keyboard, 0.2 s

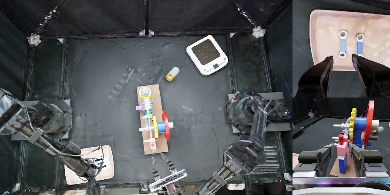R 47 900 -28, -39 22 90, 92 5 39, 29. L -219 985 -61, -1 100 -2, -96 -2 -27, 31. Camera 1053, 0 97 23, 100 0 0

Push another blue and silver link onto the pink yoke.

L> a2 f4 s1 e1 x1
